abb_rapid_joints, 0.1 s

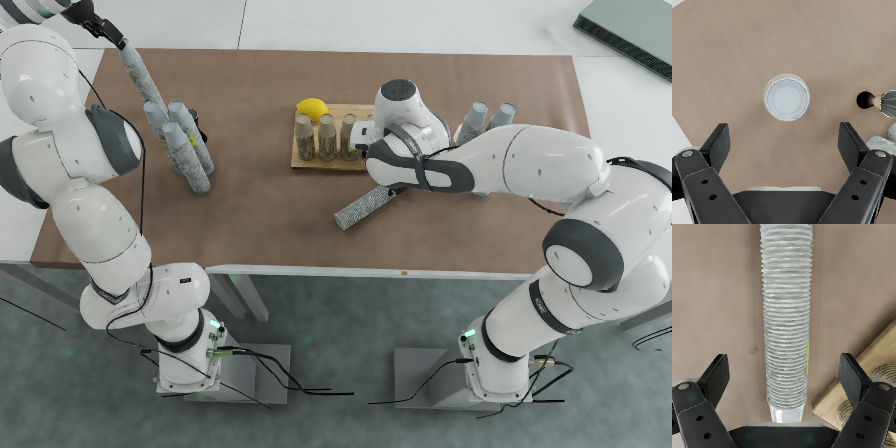R joints 38 -10 2 -137 2 128 -88, 357 -96 107, -2 2 -100, 80 61 0, 83. L joints 11 14 8 -82 -15 105 54, 648 611 299, 22 -13 -97, -50 -87 0, 83. Camera -272 -6 1130, 44 2 -90, 3 -100 -1
T_ROB_R: MoveAbsJ [37.8,-9.7,1.8,-137.3,1.8,128.5,-87.8], vmax, fine, tool0;
T_ROB_R: g_MoveTo 83.5;
T_ROB_L: MoveAbsJ [11.0,13.7,8.1,-82.3,-15.0,105.1,54.5], vmax, fine, tool0;
T_ROB_L: g_MoveTo 82.6;

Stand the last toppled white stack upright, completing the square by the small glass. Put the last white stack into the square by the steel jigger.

T_ROB_R: MoveAbsJ [38.3,-9.0,1.3,-137.1,1.0,129.0,-87.6], vmax, fine, tool0;
T_ROB_R: g_MoveTo 83.3;
T_ROB_L: g_MoveTo 82.7;
